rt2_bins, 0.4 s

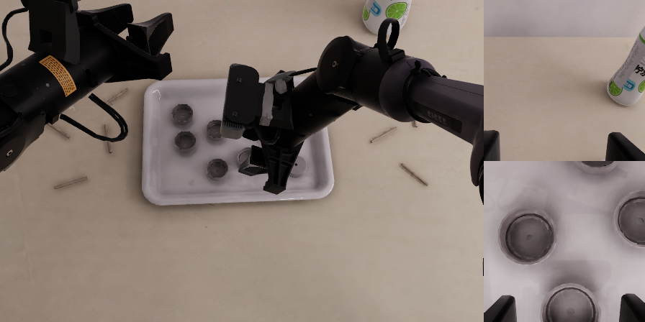R 330 -16 37, -1 45 -89, 100 -6 -4, 47. L 392 110 218, 81 -48 -33, -40 -87 27, 52. Camera 6 -1 696, 42 -1 -91, 4 -100 3

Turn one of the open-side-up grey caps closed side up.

0 128 128 119 128 128 128 135 128 128 128 128 128 128 123
